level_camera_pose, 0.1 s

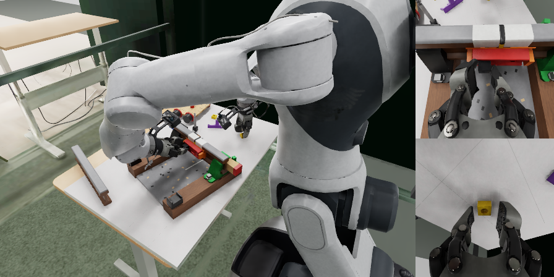R 159 682 951, 0 100 1, -33 -1 95, 39. L -88 605 750, 65 51 57, 66 0 -75, 20. Camera 698, 0 60 80, 100 0 0
R540670488500600501467499595039 L478651438565551557566500425020

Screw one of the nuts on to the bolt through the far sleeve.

R540670488500600501467499594000 L478651438565551557566500425000
